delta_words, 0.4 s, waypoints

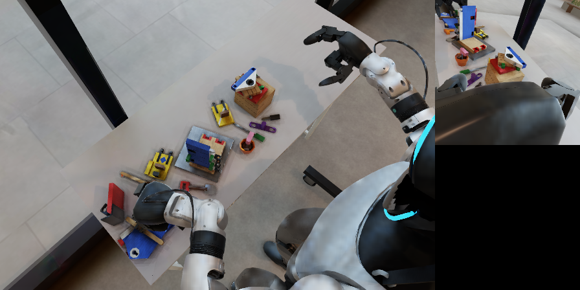R 238 552 479, -93 30 -18, -27 -26 93, 100, tips -25 25 128, -31 139 123, -51 43 53. L -124 665 135, 3 100 1, -83 2 55, 87, tips 23 26 127, 23 121 127, 47 33 51. Camera 719, 0 91 41, 100 0 0

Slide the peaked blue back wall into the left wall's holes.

R right 0 tipaway 0 L left 10 up 4 near 4 tipnear 1 ccw 1 tipleft 2 open 6t500501500i500499500
